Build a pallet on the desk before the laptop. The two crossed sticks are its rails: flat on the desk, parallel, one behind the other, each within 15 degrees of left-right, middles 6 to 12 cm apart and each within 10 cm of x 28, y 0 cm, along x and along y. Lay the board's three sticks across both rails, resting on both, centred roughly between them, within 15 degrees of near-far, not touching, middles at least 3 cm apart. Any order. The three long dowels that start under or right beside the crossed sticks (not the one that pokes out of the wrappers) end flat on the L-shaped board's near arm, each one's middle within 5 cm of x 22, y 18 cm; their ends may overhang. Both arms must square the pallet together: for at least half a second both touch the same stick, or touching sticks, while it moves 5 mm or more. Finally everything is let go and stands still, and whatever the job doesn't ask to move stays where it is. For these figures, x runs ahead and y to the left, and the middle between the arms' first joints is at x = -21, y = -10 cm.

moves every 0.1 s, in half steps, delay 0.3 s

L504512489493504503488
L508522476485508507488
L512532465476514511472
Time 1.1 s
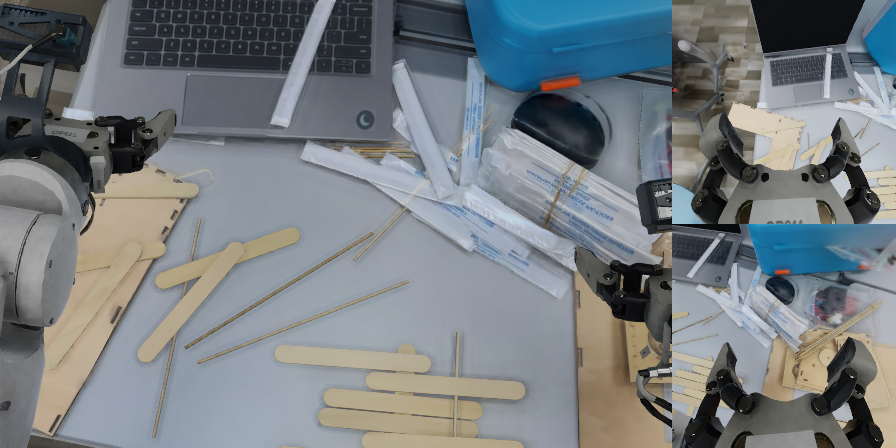C568 R565721336488557582599500515126e575719214 L448712363513558580599499485126e425705241

L515538459470518514478
L517540458470518516466
L516542456470518514477
L516544456468518514466e472480526
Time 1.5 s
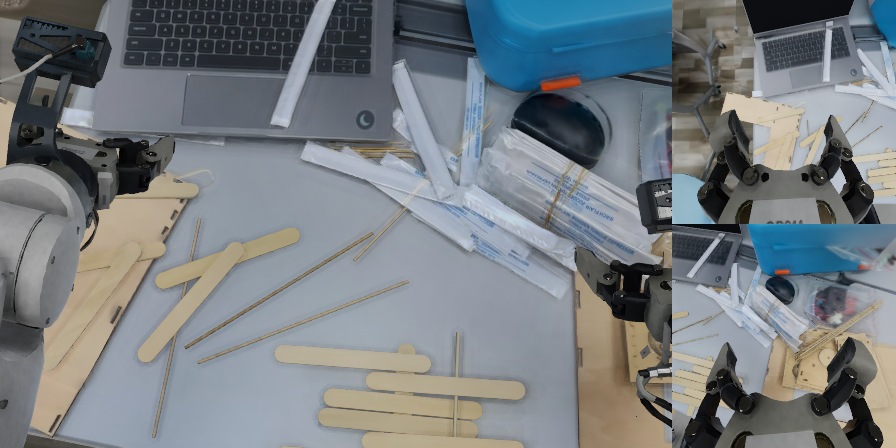C568 R565721336488557582599500515126e575719214 L450718358515569570598501478103e424704242

L512542457468516516477e469476528
L512542455468518516466
L516544454468518514477
L514544457468518514477e422430553
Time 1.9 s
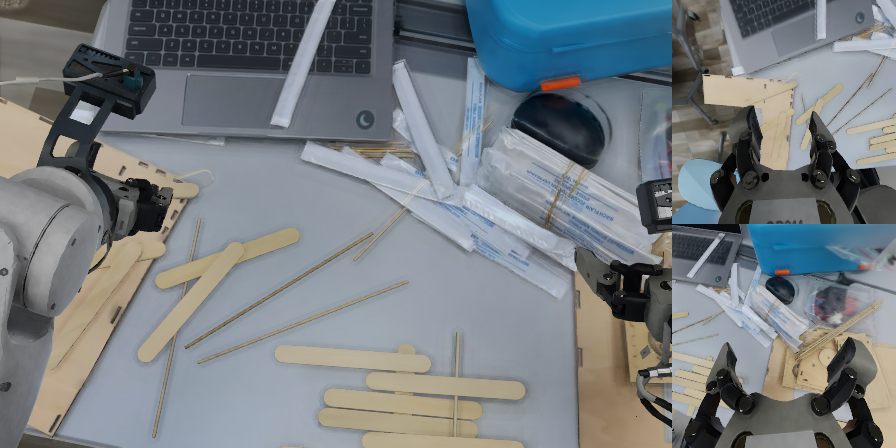C568 R565721336488557582599500515126e575719214 L453727348515585551594504465063e420701246

L502544457469518520488
L501542461473516519493
L506536466476514515500
L503528475480512512500e487454541
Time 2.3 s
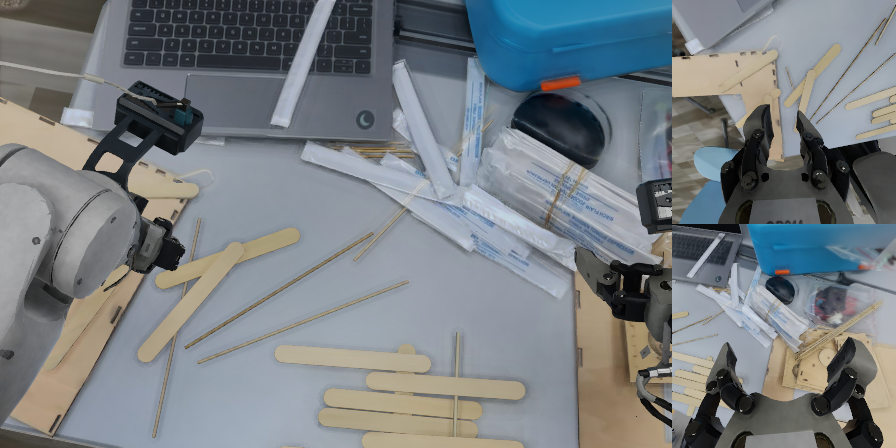C568 R565721336488557582599500515126e575719214 L457736339513595528588502453029e411692254

L499514486489506508500e487462529
L496510491493506507500
L500512488491506506500
L504514487491506504500
